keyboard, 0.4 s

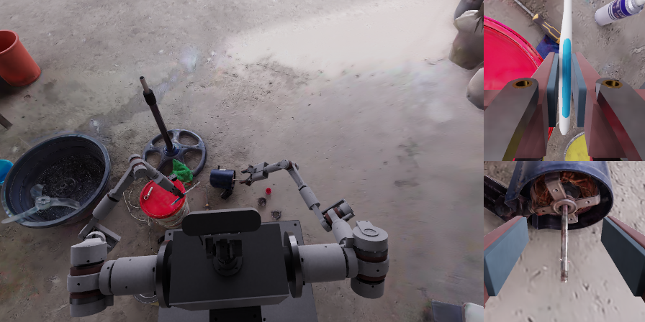R -30 1391 726, -67 72 16, 17 -6 98, 58. L -315 1174 525, 34 94 -3, 69 -28 -67, 9. Camera 1502, -2 86 51, 100 2 0

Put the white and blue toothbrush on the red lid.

L> a81 f29 w12 k1 q16 x9
